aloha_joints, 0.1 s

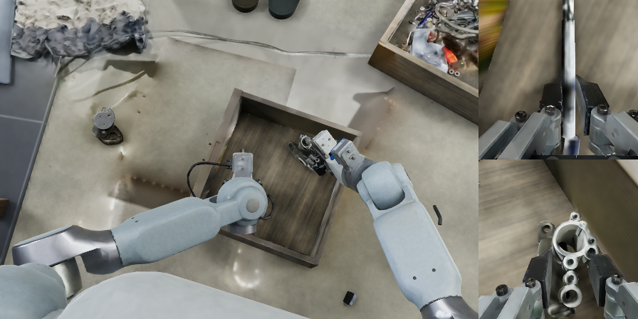R joints -43 64 -16 68 5 -18 -28, 506 -54 59, 39 52 -76, 86 -50 10, 30. L joints 53 -72 24 -83 -81 16 -65, 378 78 21, 33 9 -94, 28 -96 0, 12. Camera 108 6 1182, 27 8 -96, 29 -96 0
[0.923, -1.256, 0.416, -1.443, -1.413, 0.287, -1.143, 0.12, -0.746, 1.117, -0.280, 1.185, 0.090, -0.312, -0.493, 0.30]

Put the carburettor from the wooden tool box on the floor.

[0.924, -1.245, 0.411, -1.481, -1.429, 0.298, -1.175, 0.00, -0.749, 1.095, -0.274, 1.243, 0.098, -0.355, -0.500, 0.00]
